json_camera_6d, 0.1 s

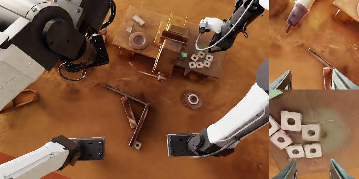R 333 -182 542, -1 27 96, 51 -83 23, 41. L -128 -94 382, -13 -12 98, 96 -27 10, 50. Camera 650, 1 -27 -96
{"right": {"position": [0.333, -0.182, 0.542], "rotation": [-0.861, -0.492, 0.128, 0.508, -0.829, 0.234], "gripper": 0.041}, "left": {"position": [-0.128, -0.094, 0.382], "rotation": [-0.257, -0.954, -0.153, 0.957, -0.273, 0.096], "gripper": 0.050}}

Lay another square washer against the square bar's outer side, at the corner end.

{"right": {"position": [0.326, -0.171, 0.561], "rotation": [-0.866, -0.483, 0.132, 0.500, -0.825, 0.262], "gripper": 0.040}, "left": {"position": [-0.128, -0.094, 0.382], "rotation": [-0.256, -0.954, -0.153, 0.957, -0.272, 0.096], "gripper": 0.050}}
